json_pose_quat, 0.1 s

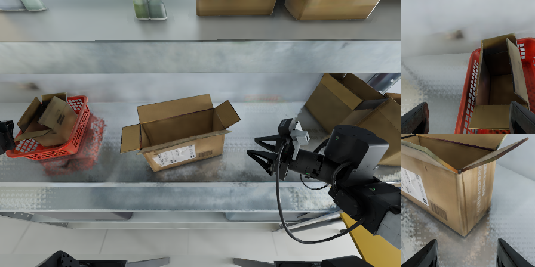R 287 -153 114, 55 79 -27, 82 -58 -2, 49. L 298 516 196, 85 46 -28, 35 -87 -35, 68. Camera 58 -4 465, 62 1 -78, 0 -100 -1
{"right": {"position": [0.287, -0.153, 0.114], "rotation": [0.285, -0.710, -0.362, -0.533], "gripper": 0.049}, "left": {"position": [0.298, 0.516, 0.196], "rotation": [0.253, -0.797, -0.048, -0.546], "gripper": 0.068}}

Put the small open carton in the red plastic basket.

{"right": {"position": [0.288, -0.153, 0.114], "rotation": [0.284, -0.709, -0.362, -0.534]}, "left": {"position": [0.302, 0.518, 0.185], "rotation": [0.242, -0.806, -0.048, -0.538]}}
